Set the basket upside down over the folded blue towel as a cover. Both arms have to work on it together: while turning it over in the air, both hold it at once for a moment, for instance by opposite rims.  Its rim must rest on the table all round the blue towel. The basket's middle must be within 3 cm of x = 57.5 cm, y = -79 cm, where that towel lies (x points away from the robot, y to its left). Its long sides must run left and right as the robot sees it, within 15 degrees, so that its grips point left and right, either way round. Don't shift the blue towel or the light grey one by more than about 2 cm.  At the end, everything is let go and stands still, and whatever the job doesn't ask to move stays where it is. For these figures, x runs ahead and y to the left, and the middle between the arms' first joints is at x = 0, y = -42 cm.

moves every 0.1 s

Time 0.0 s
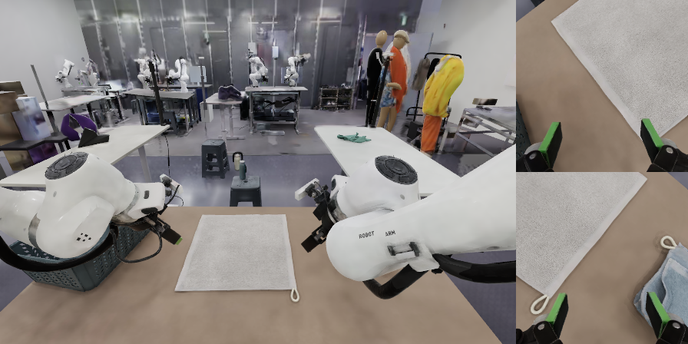C525 R541618379482586549578483560085e588509255 L437617383521585549581513443085e383511259

L499489499497496498500
L499477497494492496500
L493466494491489495500
L487466492490486494500
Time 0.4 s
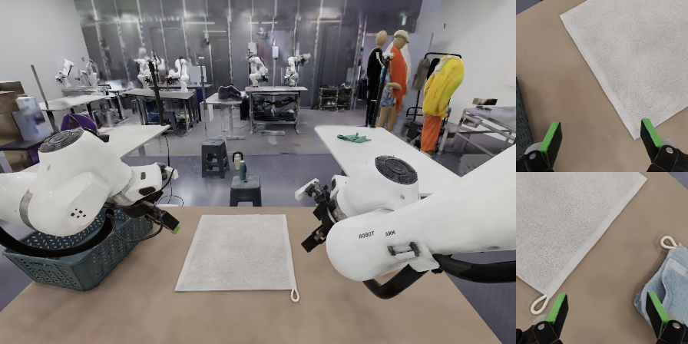C525 R541618379482586549578483560085e588509255 L435607382521588543589502454085e380511253

L479471491490485494500
L476473490490486494500
L473479490490487494500
L472482490490488494500
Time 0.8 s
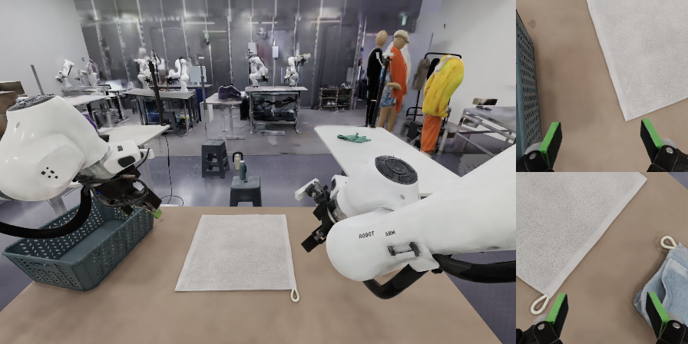C525 R541618379482586549578483560085e588509255 L424597378520592534596488475085e377513244

L481490493493492496500
L479491493494492497500
L474492492493489495500
L474491493494492496500
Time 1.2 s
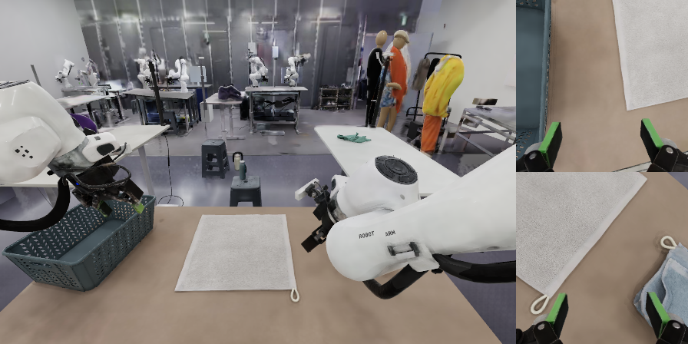C525 R541618379482586549578483560085e588509255 L414593375521594528598481490085e377514241

L476492492494492496500
L474495492492490495500
L472494493493491496500
L473494493494492496494
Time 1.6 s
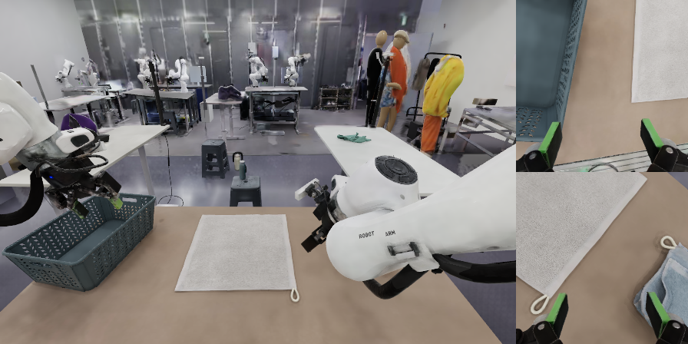C525 R541618379482586549578483560085e588509255 L402591373524595522597475506084e376515239

L474497492493490495494
L473498493493491495495
L473497494493491496500
L472499494492490495495
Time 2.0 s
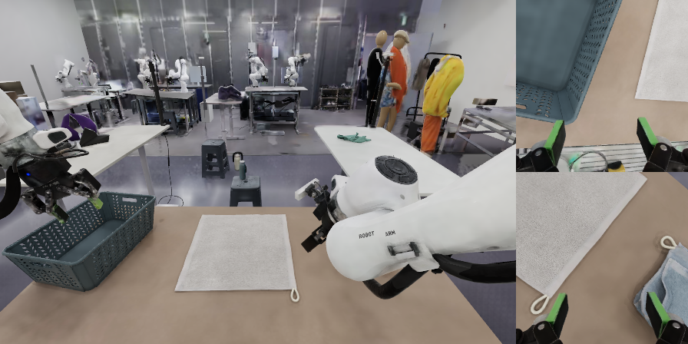C525 R541618379482586549578483560085e588509255 L391591369527595515592470523078e376515239

L473500495494492496495
L474500495494491496491
L473501495492489495500
L474501496493492495500
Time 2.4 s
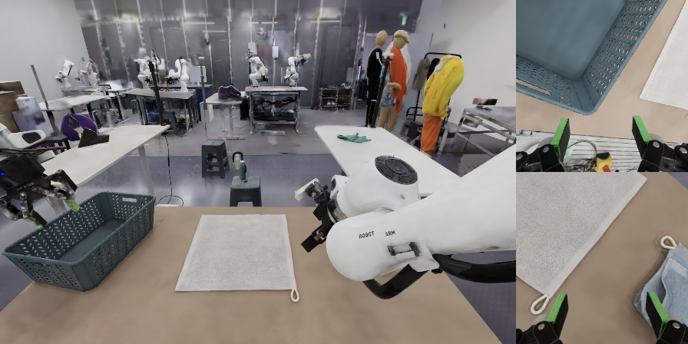C525 R541618379482586549578483560085e588509255 L378591367531594510586467540069e376514242

L475501497493492495495
L474502496492489495495
L475502496494491496495
L477503497494491496495
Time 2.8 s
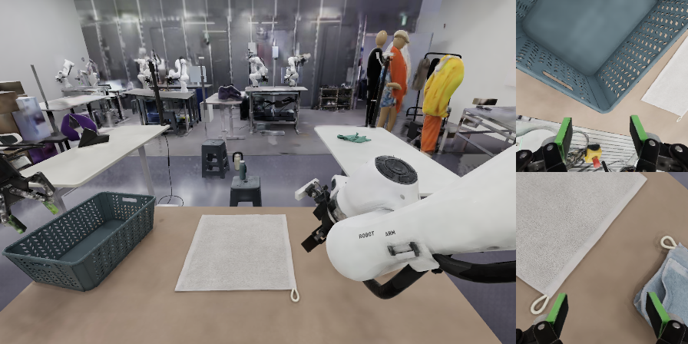C525 R541618379482586549578483560085e588509255 L368593365536593505577467555064e376513248

L476504497491488494495
L477504498494492495500
L479502499494492496500
L479503497492488495500
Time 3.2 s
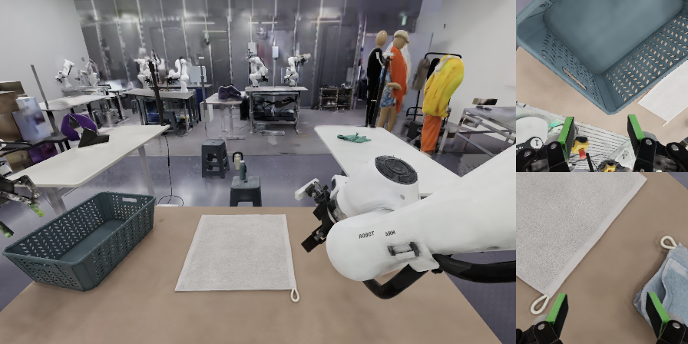C525 R541618379482586549578483560085e588509255 L358595364542591502564469570059e375512254

L468507497490486493492
L470507499490486493492
L477506500490487493491
L479505500491488494500
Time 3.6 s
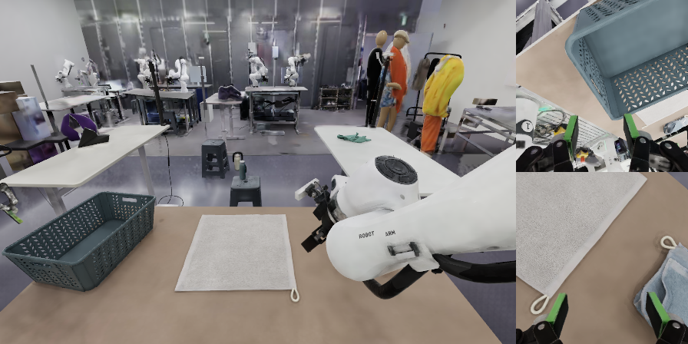C525 R541618379482586549578483560085e588509255 L346598363551586498545476586050e374511265

L486503500494492496500
L490501501495493497500
L490502501495492496500
L488503500495493496500
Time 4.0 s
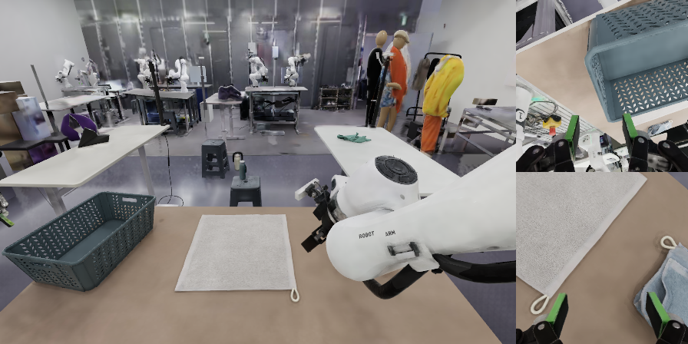C525 R541618379482586549578483560085e588509255 L341600363555583497533481592048e372512271

L492502501496495497500
L496500502498497498500
L496500501498497498500
L494502500497496498500
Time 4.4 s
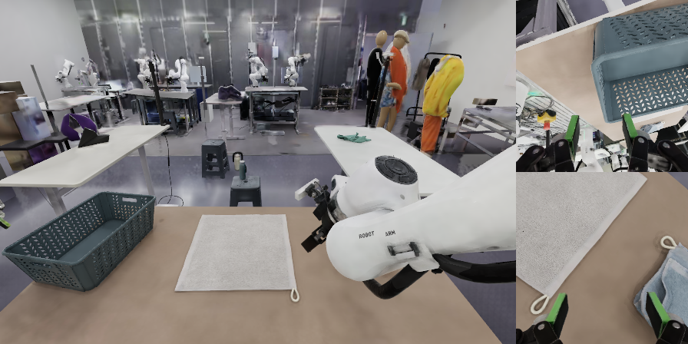C525 R541618379482586549578483560085e588509255 L338601363558582497527484595048e371513275

L494502501496495498500
L494502501497495497500
L496500501498497498500
L498499500
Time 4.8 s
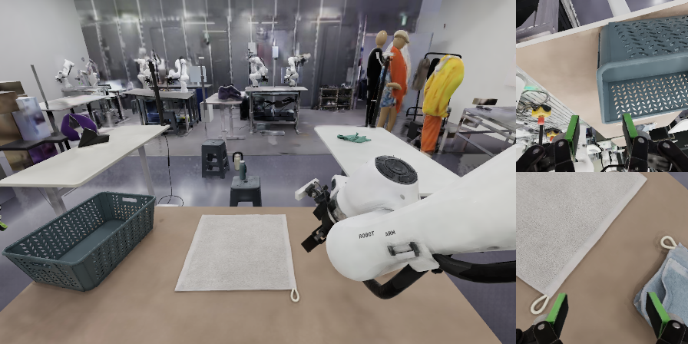C525 R541618379482586549578483560085e588509255 L336602363560580497522488597048e370513279

L501498501
hold
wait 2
L504510501499501495500
L509520503498501491500
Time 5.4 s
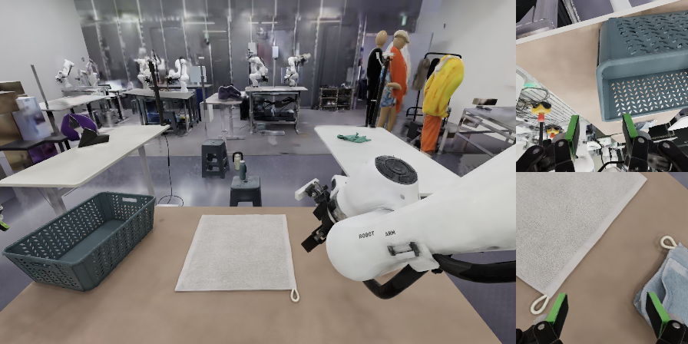C525 R541618379482586549578483560085e588509255 L338604363563577495522488597048e370514281

L510531505498501487500
L510530505498502487500
L508524501498502488500
L507521501498501490500
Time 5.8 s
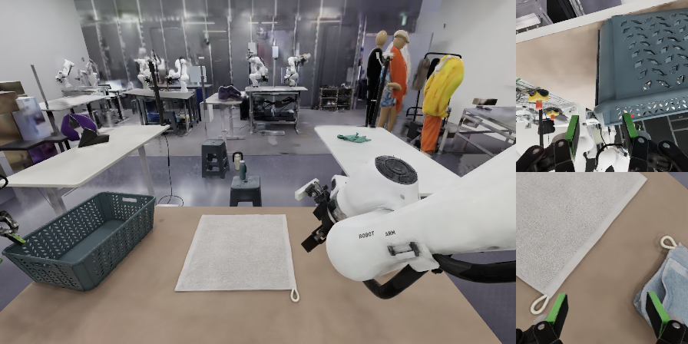C525 R541618379482586549578483560085e588509255 L343616364576564491522488597048e367519295

L505514501500500494482
L502510500501500498482
L501503500501500501460
L501502500500500501463
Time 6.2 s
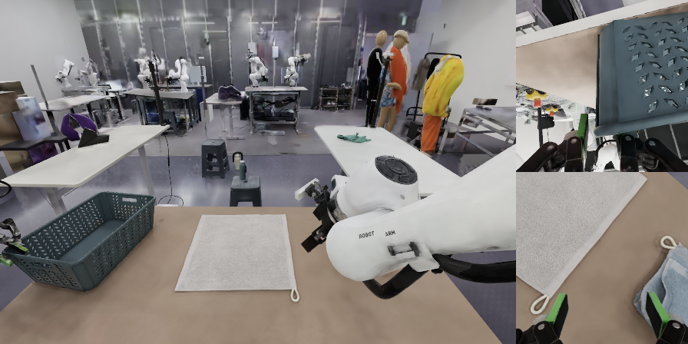C525 R541618379482586549578483560085e588509255 L344619364578562491521487597023e366521298

L500501500500500500472
L500501499500500500481
L500501499500500500490
hold
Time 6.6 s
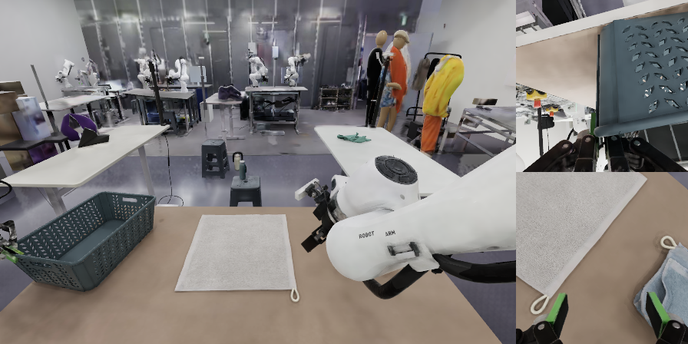C525 R541618379482586549578483560085e588509254 L344619364578562491521488597004e366521298

R501494500 L500492500501500499500
R502488500499501500500 L501483500503500498500
R504484499498502500500 L504470501505503499496
R504483499 L507464502506505500495
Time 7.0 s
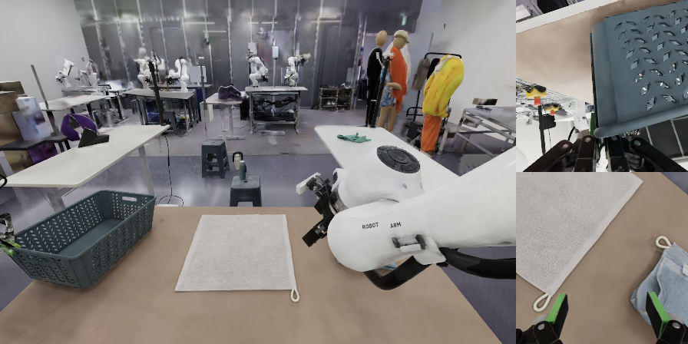C525 R542613379483586548579483559085e589510251 L345612364578562492524483596004e367519294

R503488500499501500500 L508469503505505500495
R504484500498502500500 L512471504504508504495
R505479500497503500500 L515470504504512509495
R506471499497503500500 L524465508506514512495
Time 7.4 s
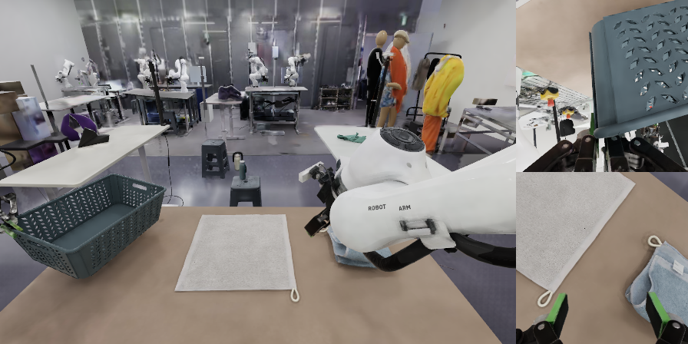C525 R543606379484587546581485556085e590510247 L351599366571569485539479589004e370516287

R507472499497503500500 L525468508506513511495
R508472500497503500500 L527476508506513511495
R508470501496503500500 L530477511506514511495
R507471501496503500500 L531479512507512509495
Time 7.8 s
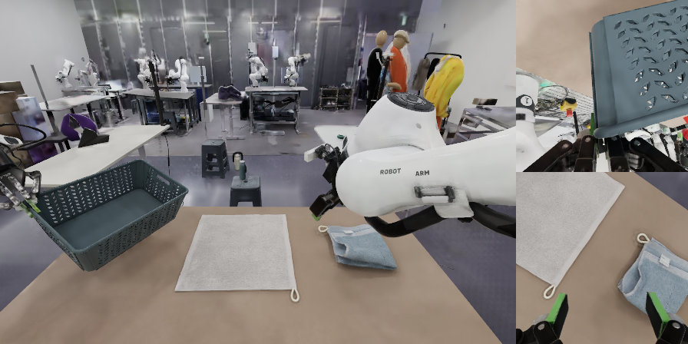C525 R546593379486589543584488553085e592511242 L363588370555581479560479577004e375513279

R507473501496503501500 L529483510506511507495
R506480501497503501500 L522488507505508505495
R506480500497503500500 L525489508506508506495
R506478501497503500500 L527488510507509506495
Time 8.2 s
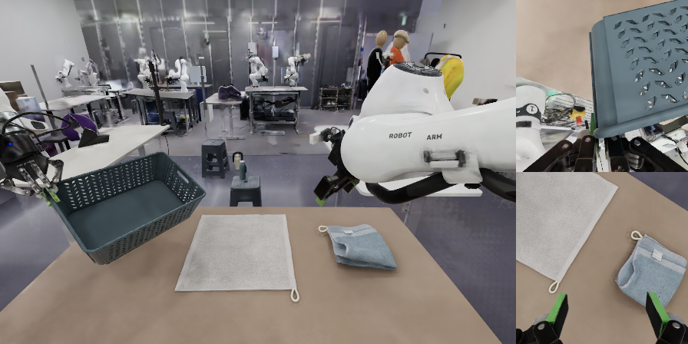C525 R548584380487591540586491550085e592512241 L374583374544587479572479566004e377512275

R507477501497503500500 L529488509506509506495
R507478502497504500500 L529491510506508505495
R507478502496504500500 L528492512507508504495
R507477503496503499500 L531491511507509504495
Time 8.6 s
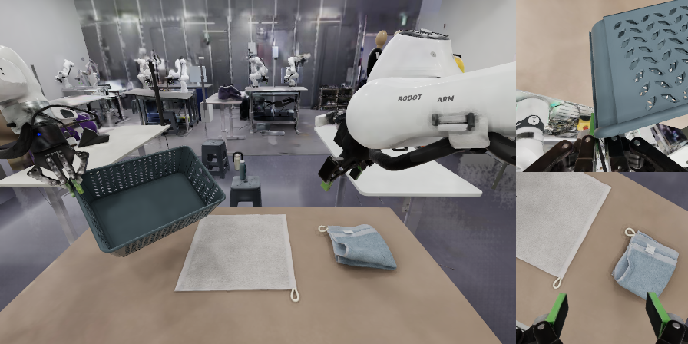C525 R551574380488593536588493546085e592511241 L388579378534592482582480554004e379511272

R507478505496504500493 L531492510507509505495
R507479505496505500493 L531493511507509505495
R507478505495504500494 L532493511507508504495
R507478506495505500491 L531494512507508503496
